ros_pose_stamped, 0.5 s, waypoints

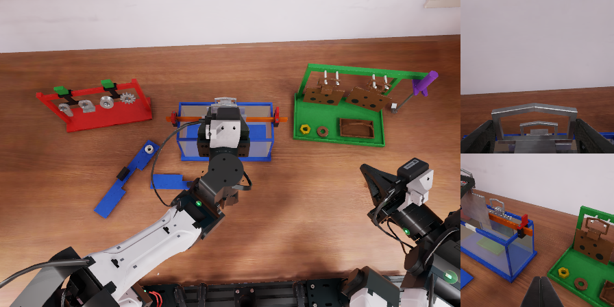R 233 -238 252, 85 48 -21, 50 -87 0, 0. L 374 31 241, 100 -4 -8, -4 -100 -2, 54. Camera 72 27 797, 35 -1 -94, -4 -100 0
right_pose: {position: {x: 0.2332, y: -0.2376, z: 0.2525}, orientation: {x: -0.751, y: -0.200, z: -0.608, w: 0.160}}
right_gripper: {position: 0.0000}
left_pose: {position: {x: 0.3740, y: 0.0312, z: 0.2410}, orientation: {x: 0.734, y: -0.019, z: 0.679, w: 0.007}}
left_gripper: {position: 0.0536}

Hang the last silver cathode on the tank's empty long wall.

right_pose: {position: {x: 0.2332, y: -0.2376, z: 0.2524}, orientation: {x: -0.751, y: -0.200, z: -0.608, w: 0.160}}
left_pose: {position: {x: 0.3699, y: 0.0333, z: 0.1977}, orientation: {x: 0.732, y: -0.018, z: 0.681, w: 0.010}}
left_gripper: {position: 0.0125}
